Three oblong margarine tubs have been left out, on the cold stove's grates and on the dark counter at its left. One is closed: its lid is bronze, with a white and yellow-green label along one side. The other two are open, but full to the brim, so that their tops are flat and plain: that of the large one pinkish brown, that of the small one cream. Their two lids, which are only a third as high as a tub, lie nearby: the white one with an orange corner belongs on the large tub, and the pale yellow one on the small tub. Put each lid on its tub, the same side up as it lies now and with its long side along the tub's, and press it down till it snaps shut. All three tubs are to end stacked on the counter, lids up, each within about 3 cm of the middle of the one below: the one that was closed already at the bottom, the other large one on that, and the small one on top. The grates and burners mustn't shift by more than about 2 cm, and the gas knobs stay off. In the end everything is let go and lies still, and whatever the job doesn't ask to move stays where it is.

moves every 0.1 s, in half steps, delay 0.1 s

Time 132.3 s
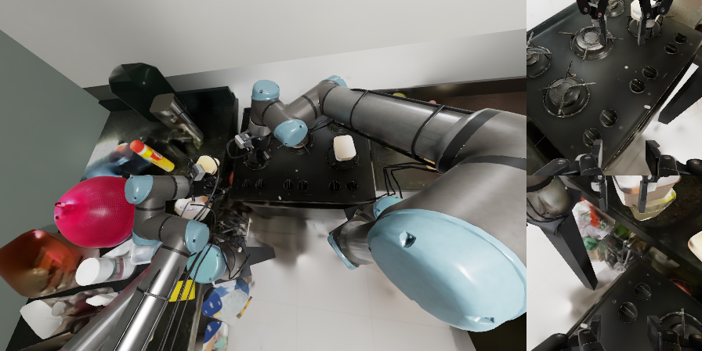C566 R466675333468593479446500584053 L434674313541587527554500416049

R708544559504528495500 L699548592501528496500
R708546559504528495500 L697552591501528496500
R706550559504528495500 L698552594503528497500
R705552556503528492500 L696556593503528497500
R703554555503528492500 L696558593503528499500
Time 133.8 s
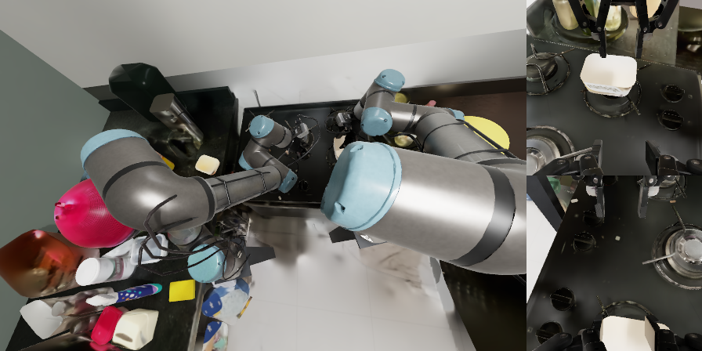C566 R554701360472596496487500599043 L522702355553584508513500401049

R653574542500522494504 L653578571499522497500
R622570533500518494500 L620574556499518497500
R595564525501514496500 L591568543499514497500
R564546518501508496500 L558550527500508500500
R541530510 L534534517
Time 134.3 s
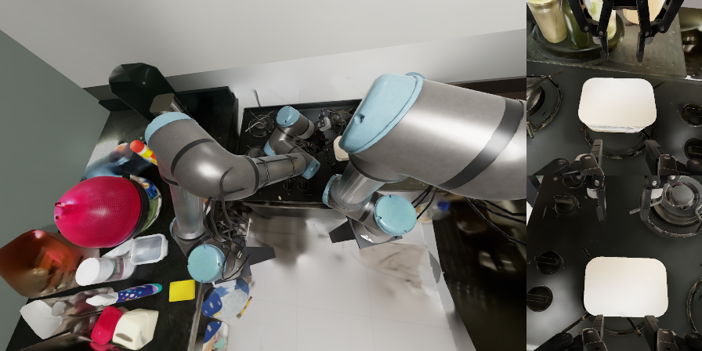C566 R571711365474596499495500600048 L539712363554584503505500400049

R522518504 L516518508
R513510500 L508510503
R507504498 L502504501
R505502498
R504502499
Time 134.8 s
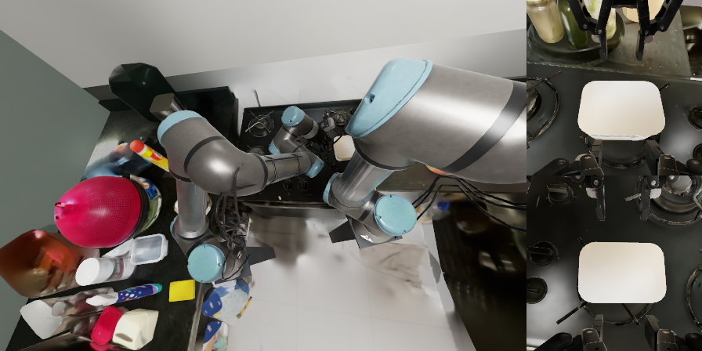C566 R573713366474597499496500600048 L541714364554584502504500400049

R503500499
hold
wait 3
R497518501 L499518502
R499536502 L501536503
R497558501 L503558503
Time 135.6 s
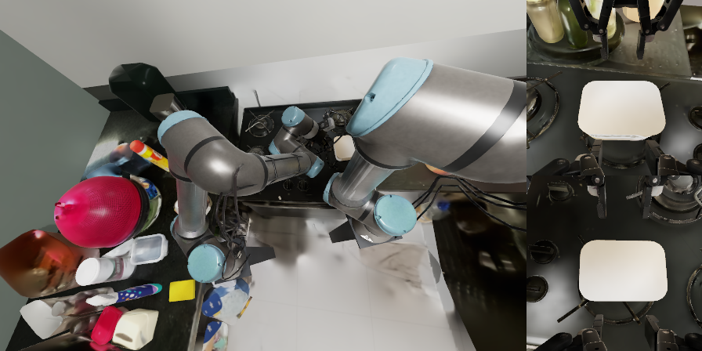C566 R573714366474597499496500600048 L541715364554584503504500400049

R494574500 L506576502
R492576499 L508576503
R489574500 L510574501
R485554501 L515554501
R479536499 L521536501
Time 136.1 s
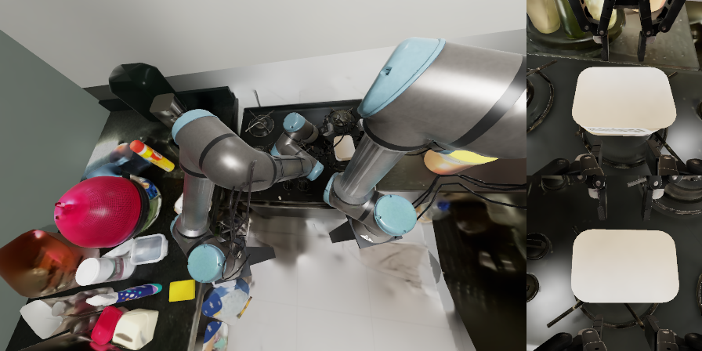C566 R572725366475597499496500600048 L542726364554584502504500400049

R477520500 L523520502
R475512499 L525510502
R481506500 L519506500
R487504500 L513502500
R491502501 L508502501
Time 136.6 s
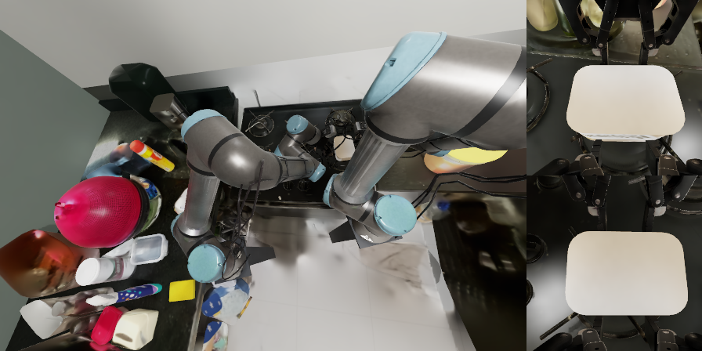C566 R570726365475597499496500600048 L544727364554584503504500400049

R494502500 L504502499
R496502501 L504502499
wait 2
R496500501 L504500499
R494500500 L506500500
R496500501 L504500499
R496500499 L504500499
hold
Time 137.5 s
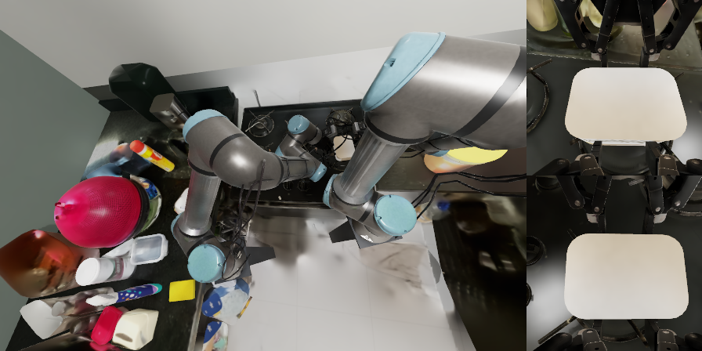C566 R569727366475597499496500600048 L545728365554584503504500400049

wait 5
R496496499 L503496499
R496494499 L504492499
R491476497 L499476497
R485462495 L494460494
R458446487499494502500 L466440482501496498500
R431434480499490502500 L439426470501490496500
R397428467499482502500 L406420454501484496500
R372424461499478502500 L380418442501478496500
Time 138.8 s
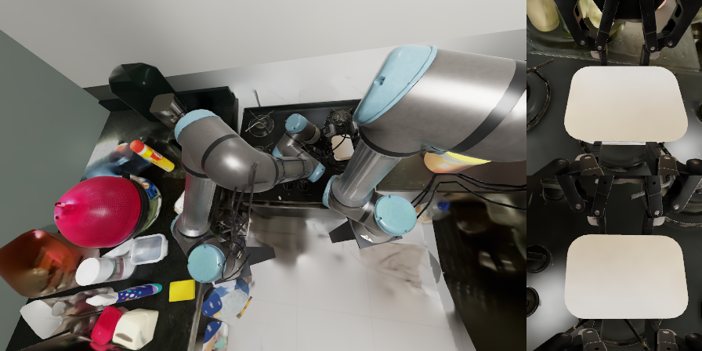C566 R562719363475597498492500600048 L538721361554584504508500400049

R353426454499476502500 L362418434501476498500
R342428450499474502500 L352420428501474498500
R335430445499472502500 L346424426501474498500
R331432444502472501500 L342426425501472498500
R329434443502472501500 L343430423501472498500
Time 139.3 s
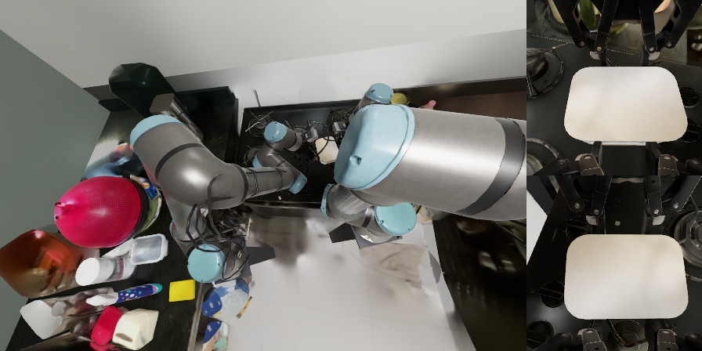C566 R539708356475597494479501598048 L516710351552584511522500402049

R327436445501472503500 L340430424501472498500
R327438445501472503500 L340432424501472496500
R325438444499472502500 L340434424501472496500
R325438444499470502500 L340436424501472496500
R323438443499470502500 L340438424501472498500
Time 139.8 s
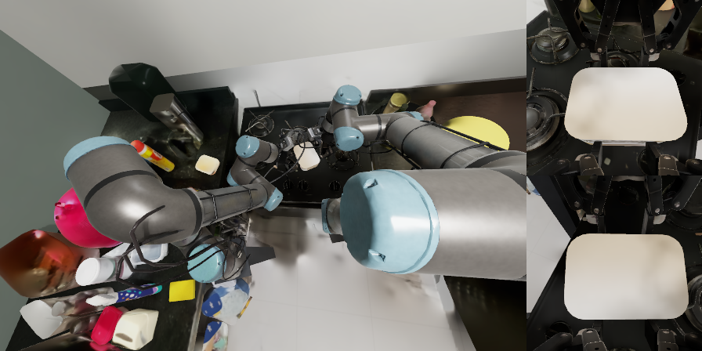C566 R514700348477597490464501593048 L491700339550584519536500407049

R321440443499470502500 L338440423501472498500
R320442440499470502500 L339442421501472498500
R320444440499472502500 L339444421501470498500
R320444440501472503500 L339444421503470499500
R320444440501472503500 L340446424503470499500
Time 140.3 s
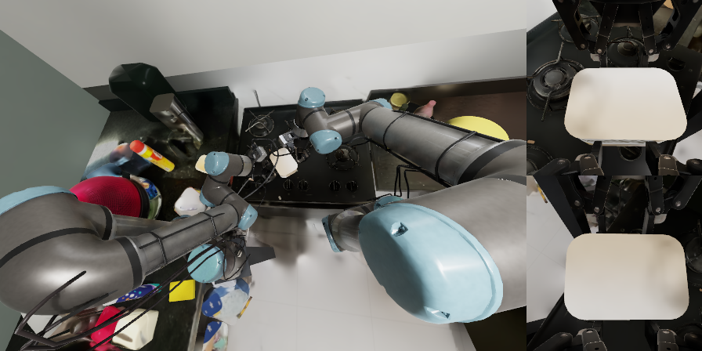C566 R488691339478597487451501587048 L467692328547584526549500413049

R320446440501470503500 L340448424503472499500
R320446440499470502500 L340450424501472498500
R318448439499470502500 L340452424501472498500
R318450439499470502500 L340454424501472498500
R318452437499470502500 L341454422501470498500
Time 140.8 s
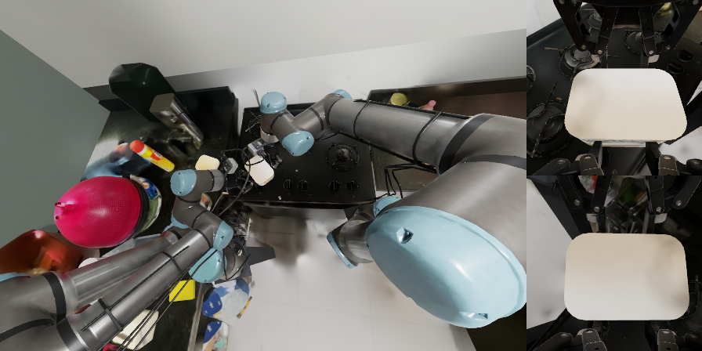C566 R464685332480597484439501579048 L445685318543584533561500421049

R318454437499472502500 L341456422500470500500
R317454437499472502500 L341458422500470500500
R317456435499472502500 L343460423500472500500
R317458437499470502500 L343458423503472499500
R317460437499470502500 L343460423503472499500
